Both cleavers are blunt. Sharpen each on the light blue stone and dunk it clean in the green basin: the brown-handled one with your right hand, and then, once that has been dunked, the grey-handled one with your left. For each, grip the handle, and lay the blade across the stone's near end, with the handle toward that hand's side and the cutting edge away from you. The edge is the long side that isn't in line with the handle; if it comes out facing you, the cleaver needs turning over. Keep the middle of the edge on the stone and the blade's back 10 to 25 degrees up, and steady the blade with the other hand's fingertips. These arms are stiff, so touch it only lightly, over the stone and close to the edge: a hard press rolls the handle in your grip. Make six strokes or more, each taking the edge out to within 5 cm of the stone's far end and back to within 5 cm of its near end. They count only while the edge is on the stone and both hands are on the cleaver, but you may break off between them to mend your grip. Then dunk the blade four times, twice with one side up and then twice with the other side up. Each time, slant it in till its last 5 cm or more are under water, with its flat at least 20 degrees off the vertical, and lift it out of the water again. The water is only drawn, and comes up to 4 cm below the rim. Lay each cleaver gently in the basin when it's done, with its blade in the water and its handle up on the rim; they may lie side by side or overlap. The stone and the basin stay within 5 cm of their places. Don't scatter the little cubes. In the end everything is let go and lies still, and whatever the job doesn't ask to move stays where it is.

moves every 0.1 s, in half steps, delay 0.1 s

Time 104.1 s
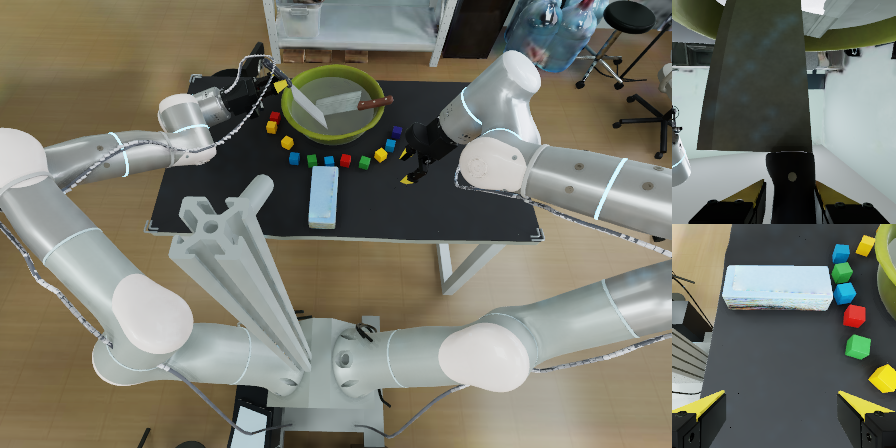C563 R551697390451587500501500600070e649603290 L466674457594482528472502596032e351634341

L498484496
L505512499
L515546502
L523572504
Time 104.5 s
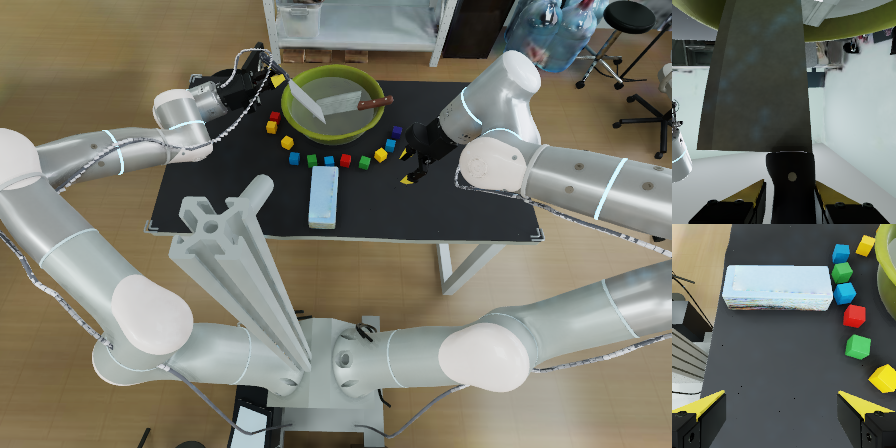C563 R551697390451587500501500600070e649603290 L465671457594482528471500596032e351633340

L525586505
L525588505
L519568504
L513550501
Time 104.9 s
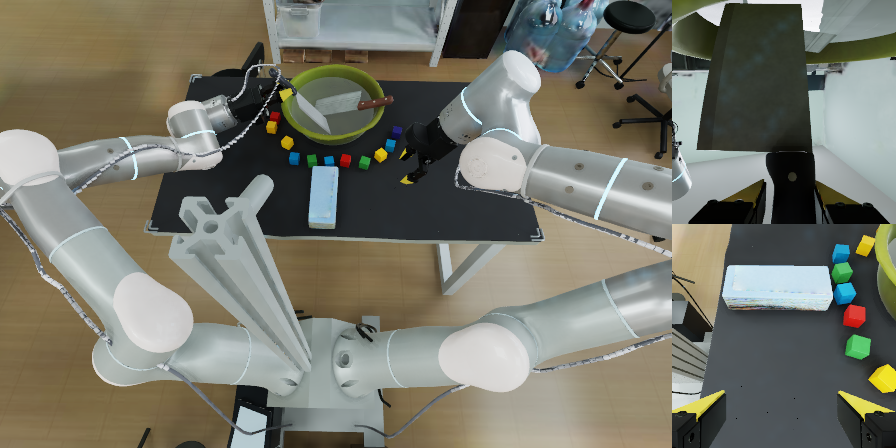C563 R551697390451587500501500600070e649603290 L469686458594482528471500596032e352640345

L507524500
L503508499
L497490501
L493476500
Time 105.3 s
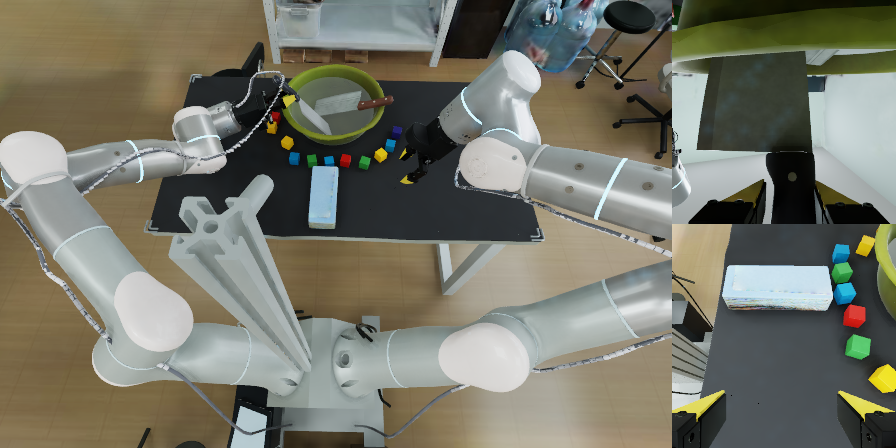C563 R551697390451587500501500600070e649603290 L471690458594482528472501596032e353643346

L483448497
L481424493
L479410492
L479408492
